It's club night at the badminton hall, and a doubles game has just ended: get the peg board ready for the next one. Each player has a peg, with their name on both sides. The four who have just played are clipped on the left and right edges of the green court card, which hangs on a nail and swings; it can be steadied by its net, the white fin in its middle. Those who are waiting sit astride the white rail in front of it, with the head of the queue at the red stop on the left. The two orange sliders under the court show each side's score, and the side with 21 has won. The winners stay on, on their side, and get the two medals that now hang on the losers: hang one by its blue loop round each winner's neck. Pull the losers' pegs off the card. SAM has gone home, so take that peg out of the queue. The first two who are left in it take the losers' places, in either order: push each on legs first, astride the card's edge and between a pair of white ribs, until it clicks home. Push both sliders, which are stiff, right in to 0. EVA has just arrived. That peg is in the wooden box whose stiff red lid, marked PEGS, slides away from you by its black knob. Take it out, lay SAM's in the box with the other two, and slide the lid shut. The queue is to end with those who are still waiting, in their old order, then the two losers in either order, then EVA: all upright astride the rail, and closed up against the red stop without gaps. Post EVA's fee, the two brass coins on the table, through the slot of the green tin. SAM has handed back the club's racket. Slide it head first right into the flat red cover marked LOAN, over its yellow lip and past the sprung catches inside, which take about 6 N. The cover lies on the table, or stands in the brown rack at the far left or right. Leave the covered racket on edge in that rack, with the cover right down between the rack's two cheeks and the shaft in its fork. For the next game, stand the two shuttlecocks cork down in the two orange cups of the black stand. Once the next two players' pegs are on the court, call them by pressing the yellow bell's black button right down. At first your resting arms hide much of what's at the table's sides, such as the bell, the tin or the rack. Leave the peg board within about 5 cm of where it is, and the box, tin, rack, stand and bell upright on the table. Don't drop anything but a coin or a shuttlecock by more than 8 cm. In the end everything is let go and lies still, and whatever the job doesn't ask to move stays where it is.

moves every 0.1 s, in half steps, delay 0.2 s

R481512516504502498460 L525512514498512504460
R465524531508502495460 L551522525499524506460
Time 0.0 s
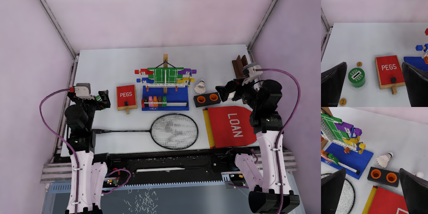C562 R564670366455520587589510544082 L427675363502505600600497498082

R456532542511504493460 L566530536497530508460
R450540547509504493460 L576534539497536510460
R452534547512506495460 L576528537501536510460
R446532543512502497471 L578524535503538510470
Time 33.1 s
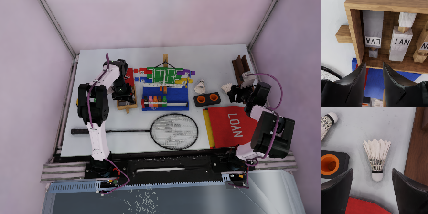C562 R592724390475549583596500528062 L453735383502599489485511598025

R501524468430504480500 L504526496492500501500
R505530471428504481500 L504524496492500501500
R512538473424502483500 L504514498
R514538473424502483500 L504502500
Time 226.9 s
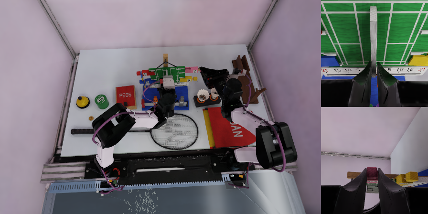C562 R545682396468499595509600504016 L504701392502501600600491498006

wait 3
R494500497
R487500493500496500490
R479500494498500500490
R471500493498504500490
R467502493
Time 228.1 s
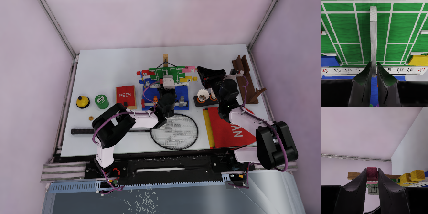C562 R541681396472499596509600503016 L504701392502501600600491498006

R463502489500488498490
R461502490500488498490
R465502489500488500490
R469502489500488500490
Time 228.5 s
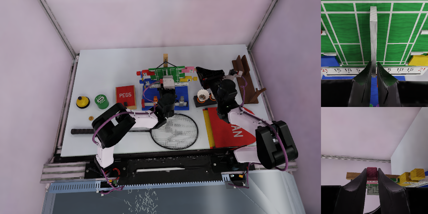C562 R540682396472500596509600503016 L504701392502501600600491498006

R471500489500488500490
R473500488500488498490
R473500488500488498490
R475500488500488498490
R477500490500488498490
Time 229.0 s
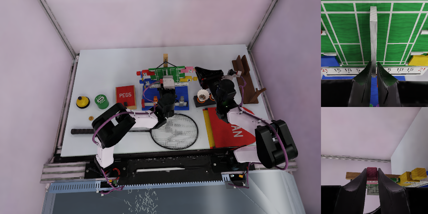C562 R539682396471500596509600503016 L504701392502501600600491498006

R481500492500490500490
R483500492500490500490
R485500491500490500490
R485500493500490500490
R485500493500492500490
R485500493500492500490
R485500493500492500490
R485500493500492500490
R487500493500492500490
R487500493500492500490
R487500493500492500490
R487500493500492500490
R496498498500496500520
R506498503498502500520
R506498503498502500518
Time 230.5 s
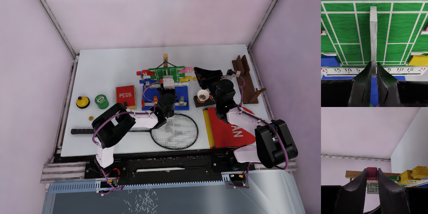C562 R537681395468499595509600503024 L504701392502501600600491498006

R525506512496512498500
R531508485496512498500
R536510458496510498500
R552518453500528502500
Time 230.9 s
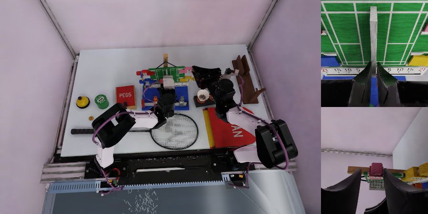C562 R536681395466499594508600504035 L504701392502501600600491498006

R568530458503546506500
R571568481499558506500
R577596503492566505500
R575598509492566505500
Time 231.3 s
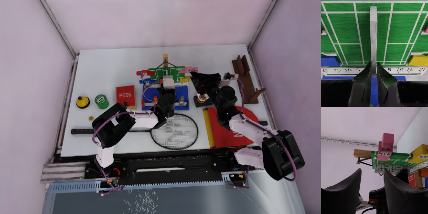C562 R532682383463495593507599508035 L504701392502501600600491498006

R576584513494564505500
R584548518499560506500
R589532532498558504500
R592526542498554504500
